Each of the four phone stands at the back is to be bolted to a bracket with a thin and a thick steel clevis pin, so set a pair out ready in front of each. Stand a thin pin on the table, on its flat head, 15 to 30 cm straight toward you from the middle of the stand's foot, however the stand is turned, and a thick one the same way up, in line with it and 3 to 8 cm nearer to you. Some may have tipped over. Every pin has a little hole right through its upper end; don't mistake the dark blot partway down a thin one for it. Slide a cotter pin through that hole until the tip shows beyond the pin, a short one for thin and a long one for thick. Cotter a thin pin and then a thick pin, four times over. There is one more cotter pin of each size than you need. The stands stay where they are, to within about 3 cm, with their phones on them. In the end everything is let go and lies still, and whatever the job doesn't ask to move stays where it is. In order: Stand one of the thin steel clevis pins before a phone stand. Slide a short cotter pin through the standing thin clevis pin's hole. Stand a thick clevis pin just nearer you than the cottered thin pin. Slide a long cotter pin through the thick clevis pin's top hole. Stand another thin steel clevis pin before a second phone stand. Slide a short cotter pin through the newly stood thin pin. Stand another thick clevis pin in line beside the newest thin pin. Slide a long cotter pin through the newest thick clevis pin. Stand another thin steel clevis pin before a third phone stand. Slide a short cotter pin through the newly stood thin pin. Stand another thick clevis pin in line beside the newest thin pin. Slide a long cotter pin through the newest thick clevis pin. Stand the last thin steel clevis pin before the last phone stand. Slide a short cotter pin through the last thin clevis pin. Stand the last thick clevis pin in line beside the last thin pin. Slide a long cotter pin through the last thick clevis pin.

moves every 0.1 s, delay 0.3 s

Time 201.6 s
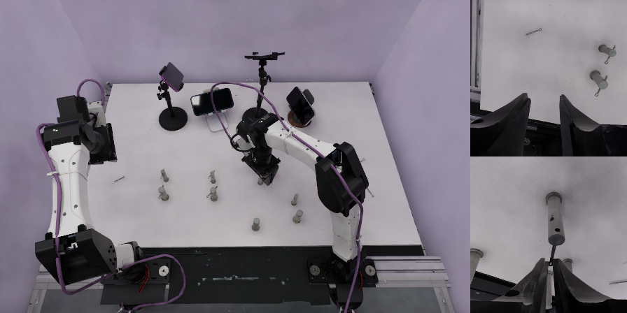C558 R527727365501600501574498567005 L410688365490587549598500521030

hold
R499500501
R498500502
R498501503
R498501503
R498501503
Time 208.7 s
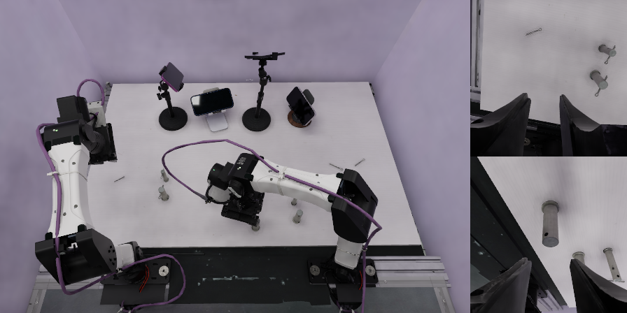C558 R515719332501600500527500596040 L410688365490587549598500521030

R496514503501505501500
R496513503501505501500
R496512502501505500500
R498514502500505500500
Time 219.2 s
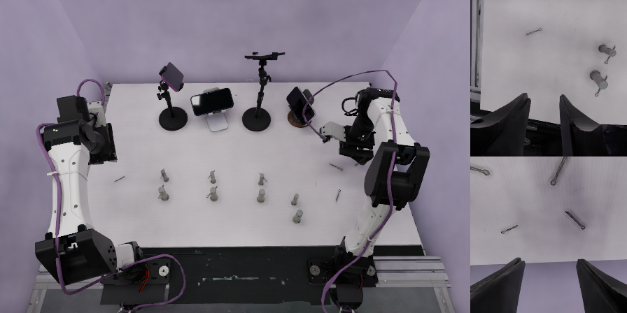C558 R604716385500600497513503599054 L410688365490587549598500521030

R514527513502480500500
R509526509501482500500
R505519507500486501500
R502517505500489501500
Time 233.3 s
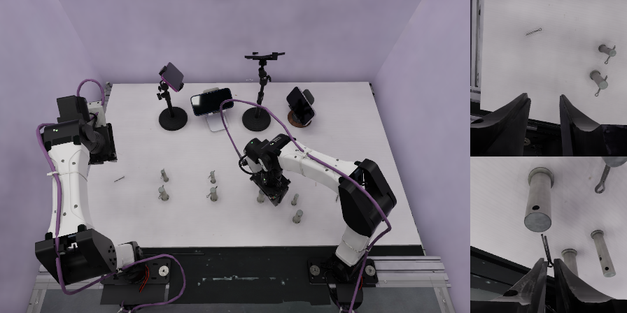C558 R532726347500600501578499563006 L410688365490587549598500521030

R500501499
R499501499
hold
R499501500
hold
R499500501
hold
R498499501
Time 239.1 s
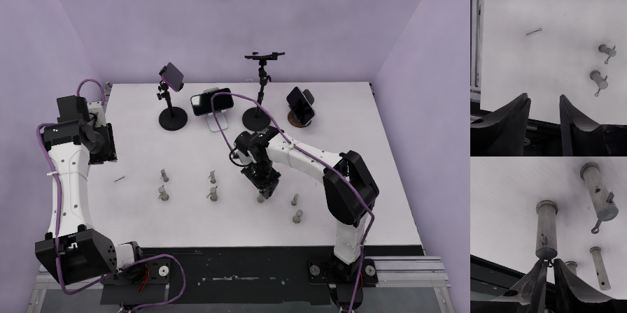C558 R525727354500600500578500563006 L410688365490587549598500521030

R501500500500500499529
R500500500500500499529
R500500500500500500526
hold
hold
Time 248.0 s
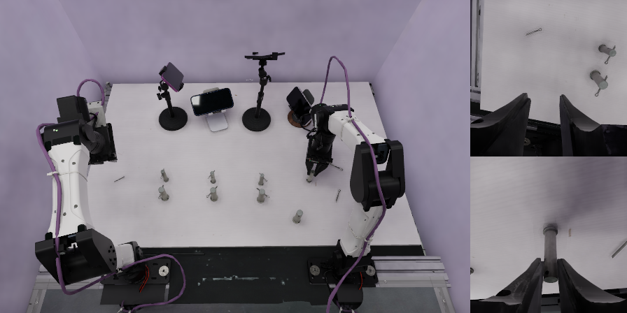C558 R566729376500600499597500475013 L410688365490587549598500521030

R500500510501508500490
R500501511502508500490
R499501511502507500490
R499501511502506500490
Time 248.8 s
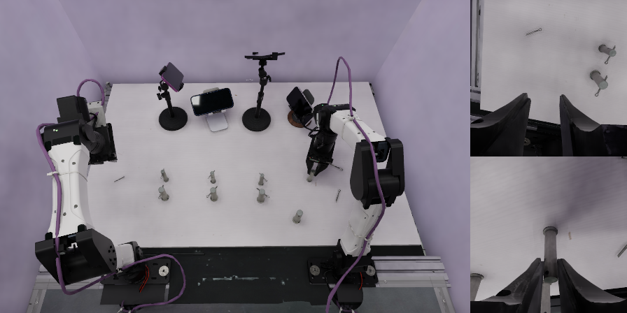C558 R567730376499600498594500466013 L410688365490587549598500521030

R500501508502502499490
R500501506
R501501505
R502501504
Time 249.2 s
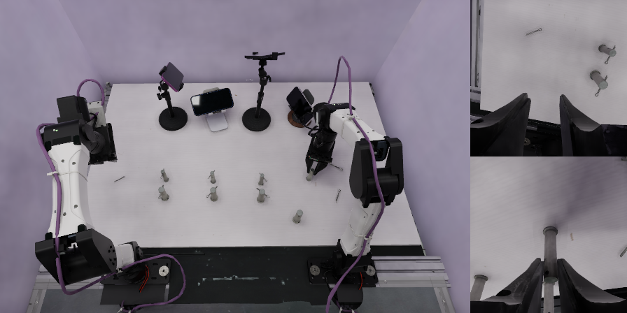C558 R566730378499600497593500463013 L410688365490587549598500521030

R501501504
R501501504
R501501504
R502501503
R502501502
hold
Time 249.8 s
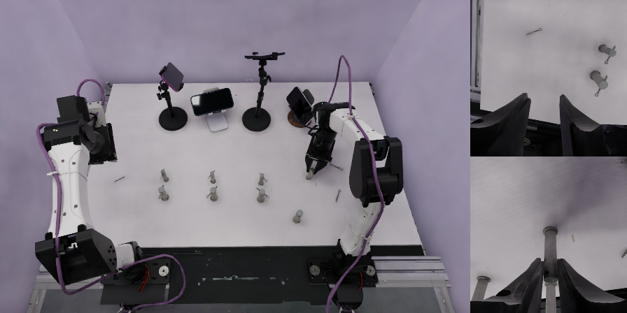C558 R566730378500600498592500462013 L410688365490587549598500521030

hold
R501501500501500500525
R501501500501500500525
R501501499500500500522
R499497490497499500500
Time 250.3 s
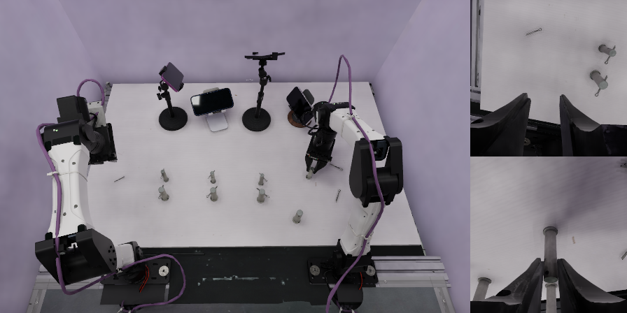C558 R566730379500600499592500462013 L410688365490587549598500521030

R499495486495499501500
R499495486495499501500
R500495487495500501500
R499484489497500501500
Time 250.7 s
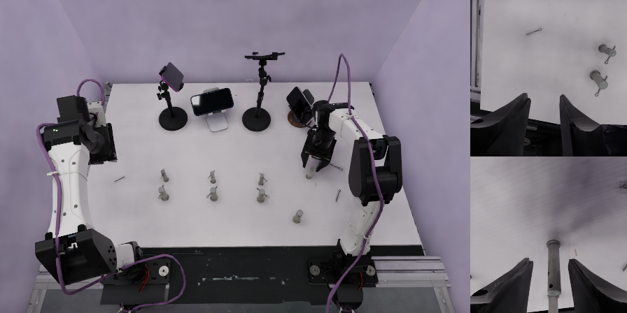C558 R567732383501600504592501462036 L410688365490587549598500521030

R498473493
R501457495500497501500
R504441500503495502500
R516442499505491502500
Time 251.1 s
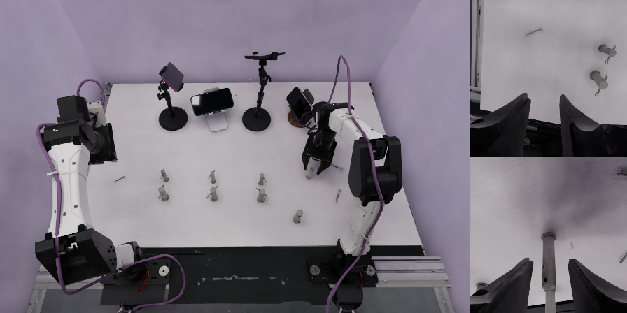C558 R567731378502600497592497462036 L410688365490587549598500521030

R528451492504487502500
R536464485502484501500
R539475483501481501500
R539481485502478501500
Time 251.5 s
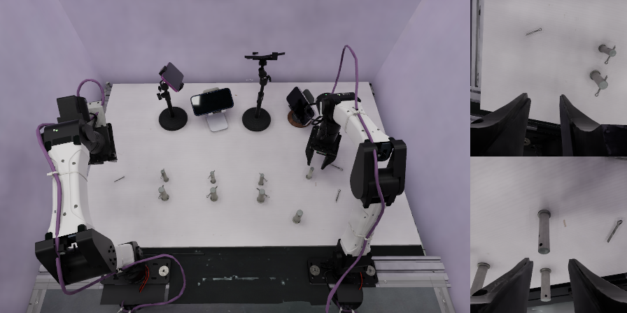C558 R569720379502600499594498465036 L410688365490587549598500521030

R538485486503478501500
R539490484502476501500
R540494483501475501500
R536496485501476501500
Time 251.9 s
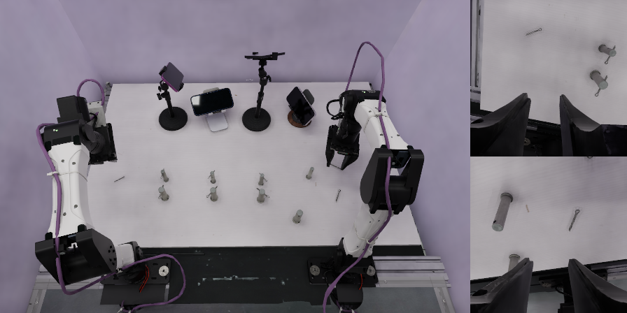C558 R583714374501600498597498476036 L410688365490587549598500521030

R537499486502476501500
R538502486503475501500
R535504489504476501500
R534511493505476500500
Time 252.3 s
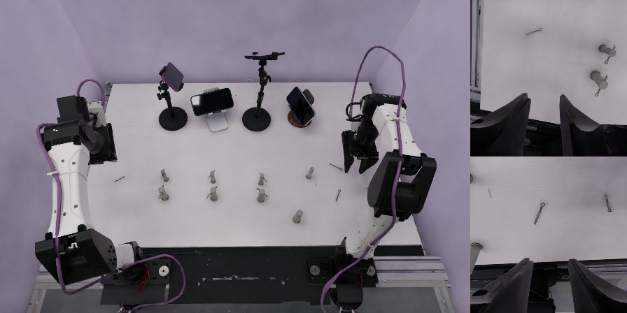C558 R595713368500600496600499493036 L410688365490587549598500521030

R534518497505476500500
R532522498506476500500
R527527502506478499500
R520528506507480499500
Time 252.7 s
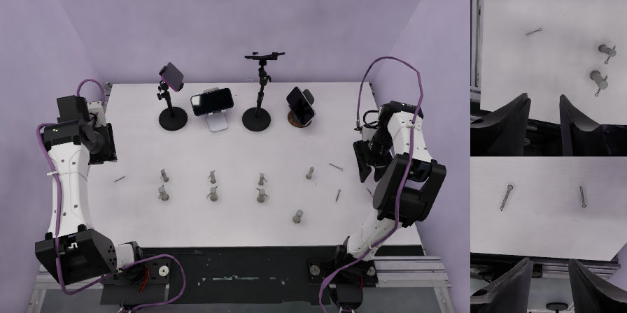C558 R606716362499600494599502510036 L410688365490587549598500521030

R515526510507482499500
R512522512507485499500
R510514513506489499500
R507514511505492499500
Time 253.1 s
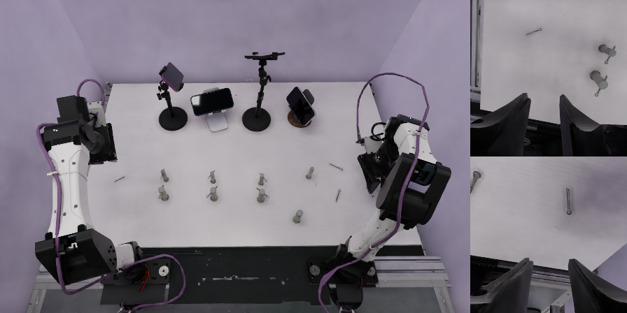C558 R613725358498600493596504527036 L410688365490587549598500521030

R504514510504494499500
R503516507503495500500
R502515507503495500500
R503515508503496500500
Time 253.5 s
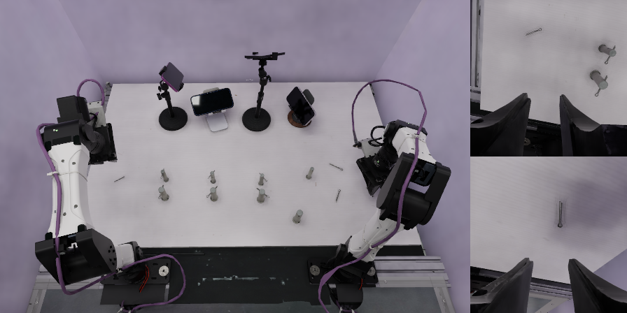C558 R615729359499600497593502536036 L410688365490587549598500521030

R502515507502496500500
R502515507502496500500
R502513507502496500500
R502510506502497500500
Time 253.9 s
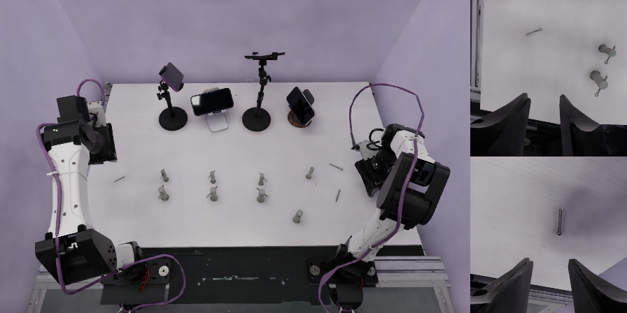C558 R615732359500600498592501538036 L410688365490587549598500521030

R502507506
R501506505
R501506505
R501506504
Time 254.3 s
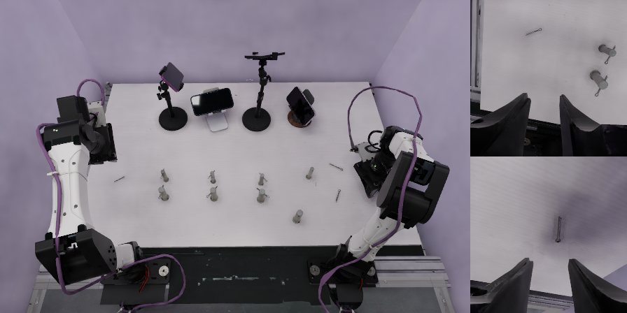C558 R615734360500600498592500540036 L410688365490587549598500521030

R501505504
R500503503
R500501502
hold
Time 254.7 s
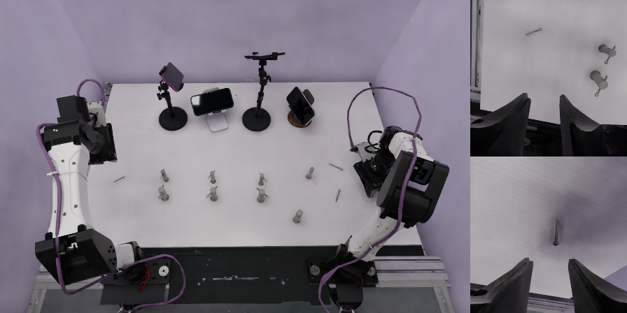C558 R616735360500600499591500540036 L410688365490587549598500521030

hold
hold
hold
R500505500499500501480
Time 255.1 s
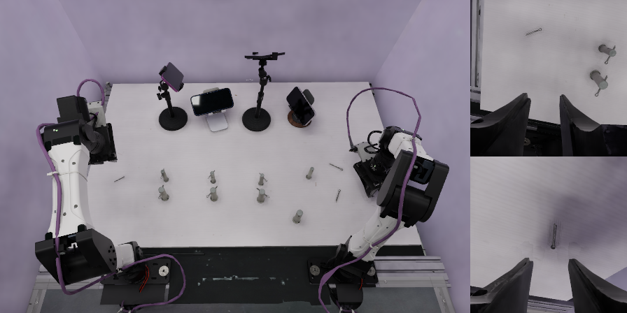C558 R616736361501600500591500541036 L410688365490587549598500521030

R500509500499501501480
R500511500499501502485
R501511501
R501510502
R500509503
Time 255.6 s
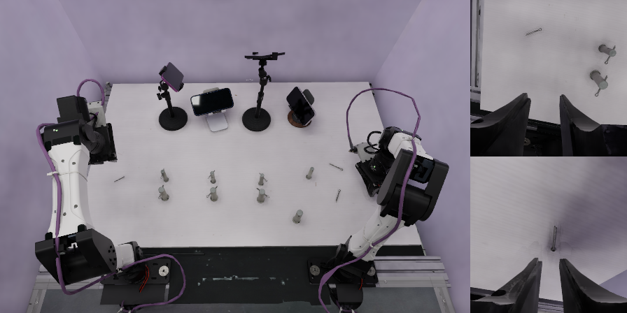C558 R616737361500600499591500541018 L410688365490587549598500521030

R499510502
R499507502
R499505502
R499502503
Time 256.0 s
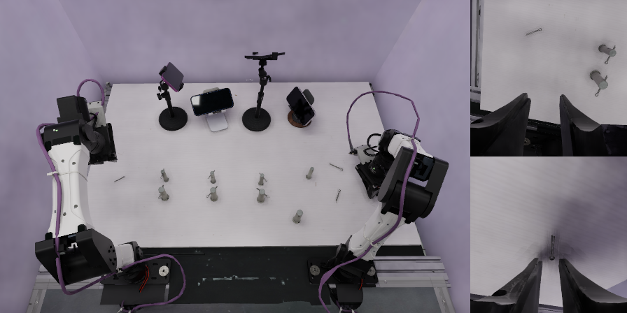C558 R617740360500600498591501540017 L410688365490587549598500521030

R499502503
R499502503
R499502503
R499502503
R499502502
R499502502
R499502502
R499502502
R499502502
R499502503
R499502502
R499502502501500501482
R499502502501500501482
R497502501500500502490
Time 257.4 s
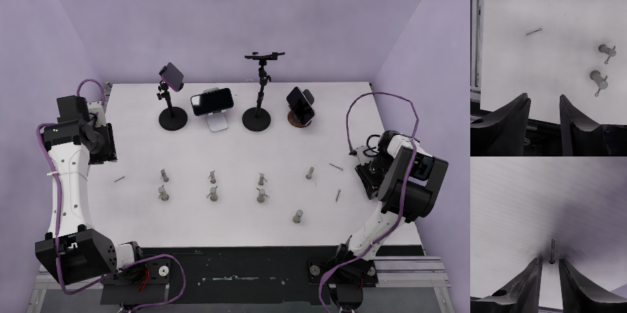C558 R617741360500600498591501540017 L410688365490587549598500521030

R496502499
R496502499
R496502499
R494491499
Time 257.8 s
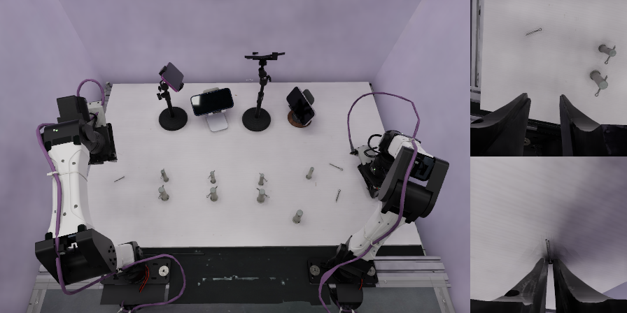C558 R618741361501600499592500540005 L410688365490587549598500521030

R493480499500501502496
R481468499500503502496
R470456499500505501496
R460454500501507500496
R454456501502509499496
R452463498502511499496
R452472496500512499496
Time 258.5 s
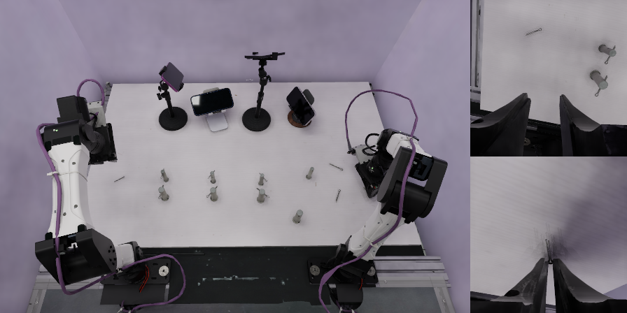C558 R613738361498600497592503540005 L410688365490587549598500521030

R452478495500513499496
R452482494501514499496
R466484493501512499496
R466485492501512499496
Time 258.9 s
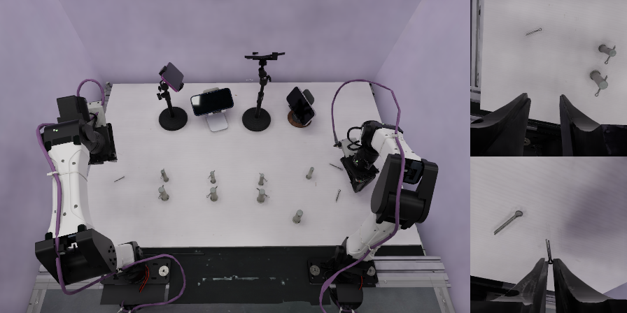C558 R599731362498600498593503537005 L410688365490587549598500521030

R464487491500512499496
R459488490500511498496
R468489490500509498496
R474489492500510498495
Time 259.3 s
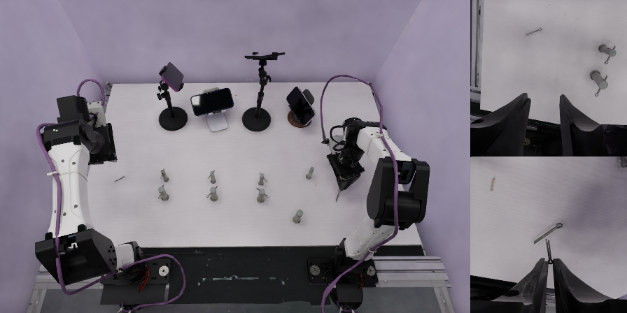C558 R587730363498600499595503531005 L410688365490587549598500521030

R480488494500510498496
R479488496500509498496
R480488498500507498496
R485488499501507498496
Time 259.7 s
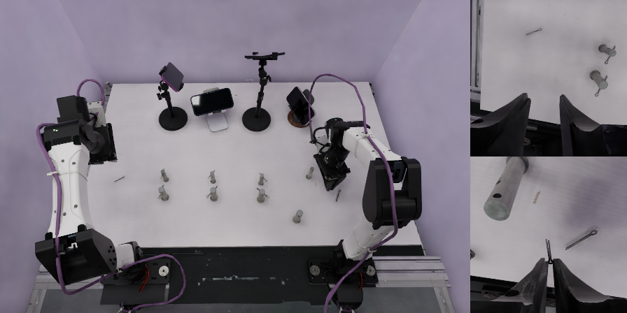C558 R576730362498600499597503525005 L410688365490587549598500521030

R491488503501506498496
R493488507501505498496
R494488510501504498496
R494488511501503498496
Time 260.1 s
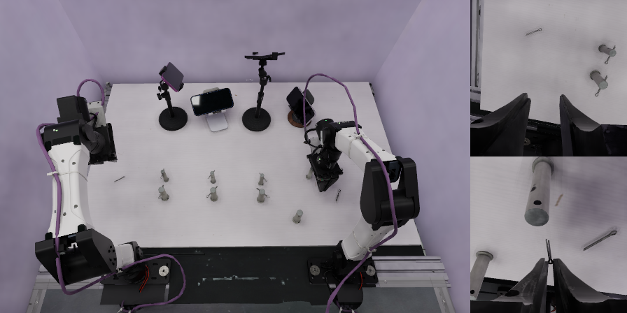C558 R571730361498600498597502523005 L410688365490587549598500521030

R494488509501503498495
R495488507501503498496
R497488505501503498495
R498488502500503498496
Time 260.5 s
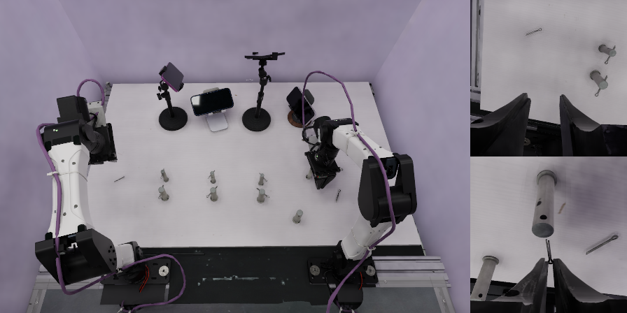C558 R570730364498600499598502521005 L410688365490587549598500521030

R499488501500503498496
R499488501500502498495
R499489501
R499490501
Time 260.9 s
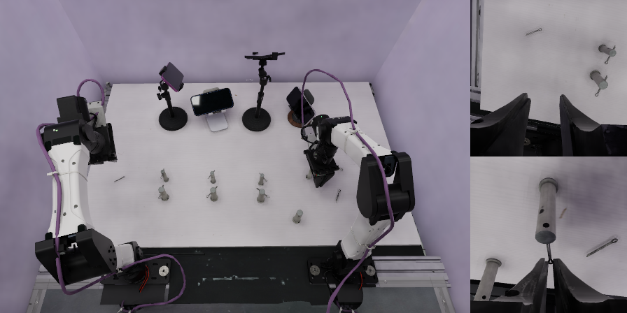C558 R569730365498600499598502521005 L410688365490587549598500521030

R500494500
R501496499
R502498500
R502499501
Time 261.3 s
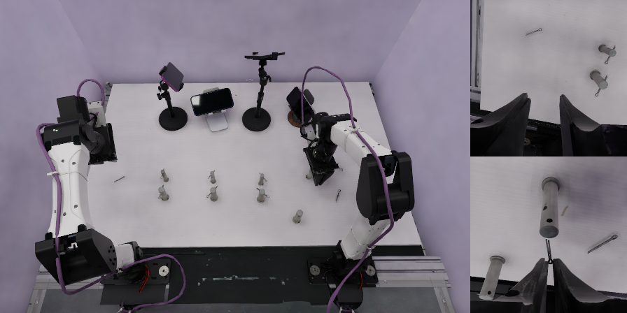C558 R568728366498600498598502520005 L410688365490587549598500521030

R502499501
R502499501
hold
hold
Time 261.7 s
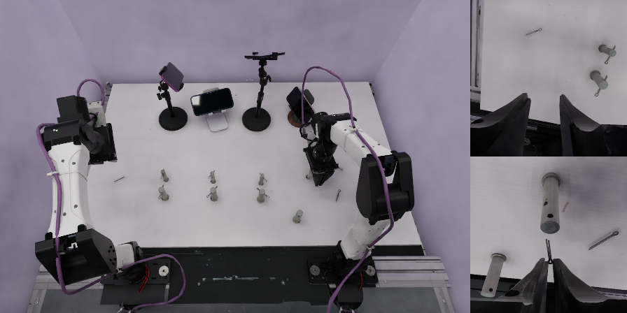C558 R568727365499600497598502519005 L410688365490587549598500521030

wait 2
R499499502501505500496
R499499503501510500496
R499499504501510500496
R499499505501508501495
R499499505502505501495
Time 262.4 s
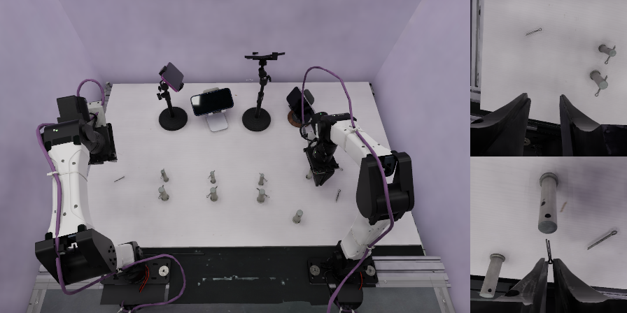C558 R568727365499600498598501518005 L410688365490587549598500521030

R500500505501503501496
R500500505
R500500506
R500500505
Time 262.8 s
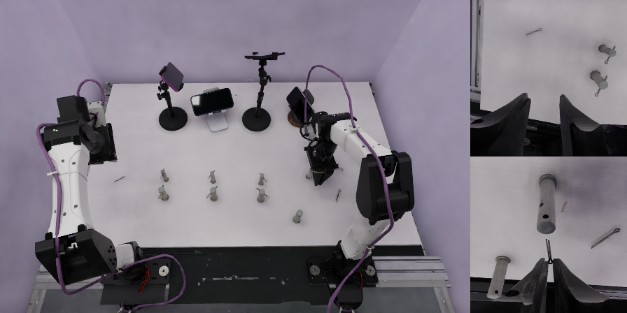C558 R568727365500600498599501512005 L410688365490587549598500521030

R500501504
R501502503
R501502503
R500502503
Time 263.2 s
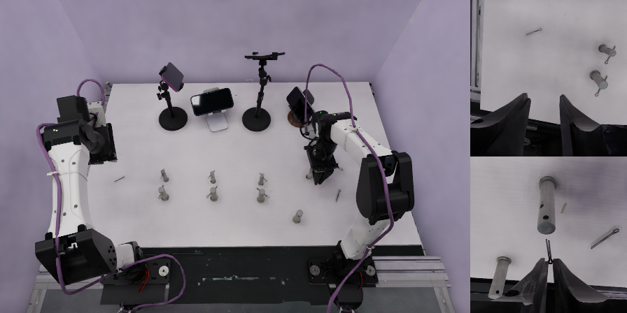C558 R568726366499600499599501512005 L410688365490587549598500521030

R499502502
R499502501
R499503501
R499503501
hold
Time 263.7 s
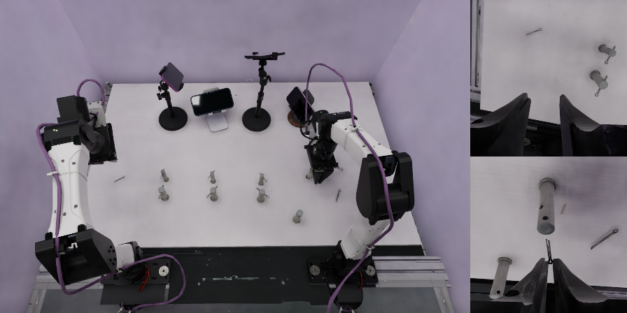C558 R568726367499600500599501511005 L410688365490587549598500521030

hold
hold
hold
hold
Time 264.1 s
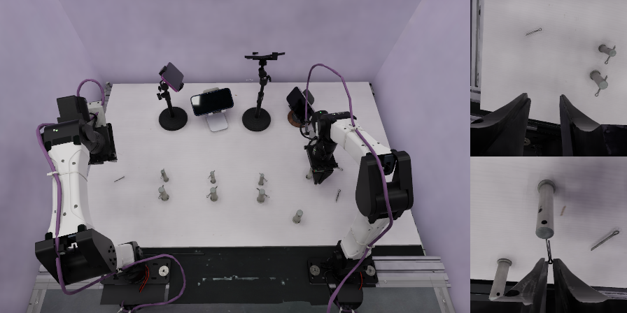C558 R568727367499600499599501511005 L410688365490587549598500521030

R499499500
R498499501
R498499502
R498499502
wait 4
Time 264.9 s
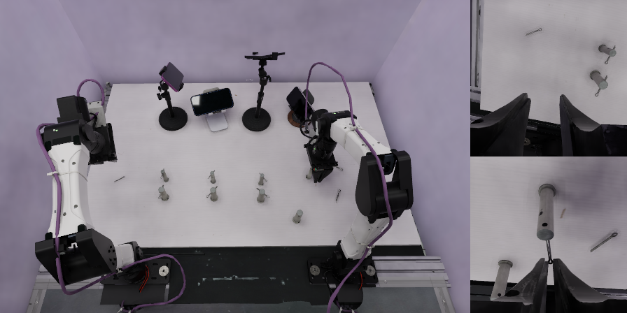C558 R568727368499600500599501511005 L410688365490587549598500521030

hold
hold
hold
hold
hold
R499500499
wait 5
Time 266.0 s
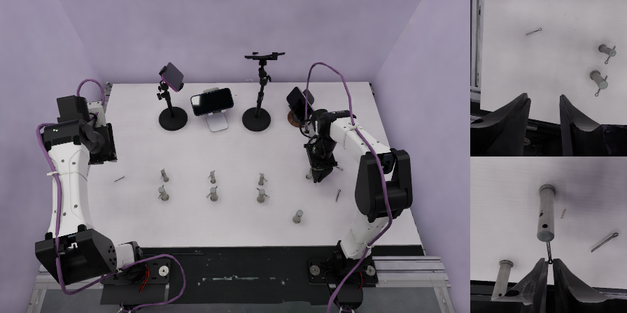C558 R568727368499600499599501510005 L410688365490587549598500521030

R499500501
hold
hold
hold
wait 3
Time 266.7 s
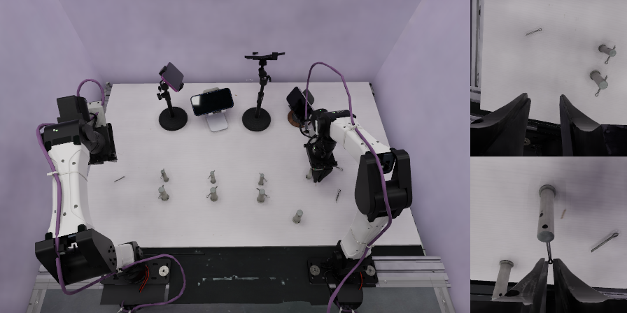C558 R567727368499600499599501510005 L410688365490587549598500521030

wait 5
R500500500
R499500501
R499500502
R499500502
R500499502
R500499502
R500499502
hold
hold
hold
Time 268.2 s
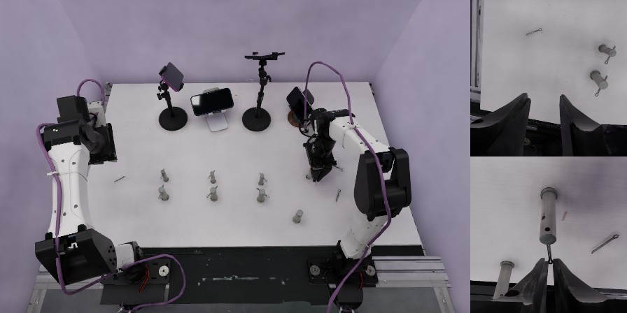C558 R567727369499600499599501510005 L410688365490587549598500521030

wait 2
R500500502
R500500503
R500500504
R500500504
R500500504
R500500504
